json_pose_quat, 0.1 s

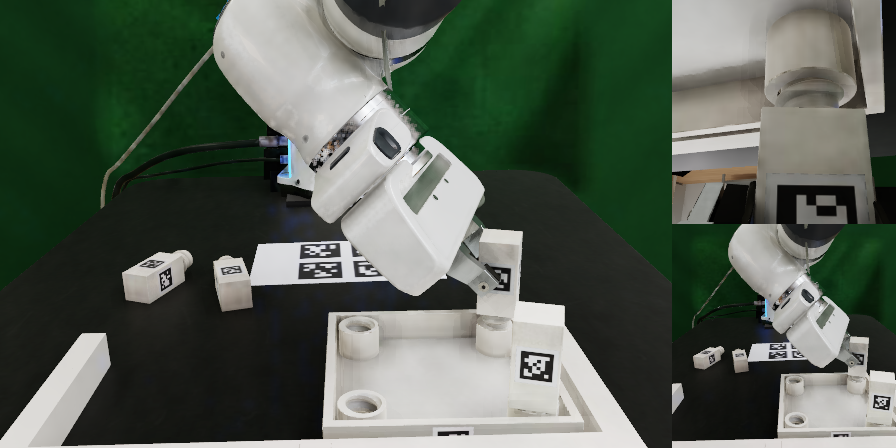R 495 104 78, 23 67 -70, -94 34 2, 30. Camera 991 -19 283, -95 1 -31, 2 100 -3
{"arm": {"position": [0.495, 0.104, 0.078], "rotation": [0.310, -0.525, 0.759, 0.228], "gripper": 0.030}}

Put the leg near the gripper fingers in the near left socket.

{"arm": {"position": [0.498, 0.104, 0.077], "rotation": [0.310, -0.526, 0.759, 0.228], "gripper": 0.000}}
